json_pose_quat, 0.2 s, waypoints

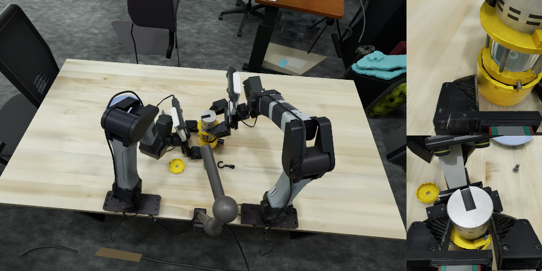R 292 1 146, -7 86 -50, 100 8 0, 56. L 290 2 21, 31 -89 -34, -94 -33 0, 84. Camera -170 -8 846, 50 3 -87, 9 -100 2
{"right": {"position": [0.292, 0.001, 0.146], "rotation": [0.365, -0.586, -0.639, -0.338], "gripper": 0.056}, "left": {"position": [0.290, 0.002, 0.021], "rotation": [0.332, 0.667, -0.475, 0.468], "gripper": 0.084}}

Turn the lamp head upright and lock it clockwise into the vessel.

{"right": {"position": [0.292, 0.000, 0.147], "rotation": [0.360, -0.584, -0.644, -0.339], "gripper": 0.015}, "left": {"gripper": 0.076}}
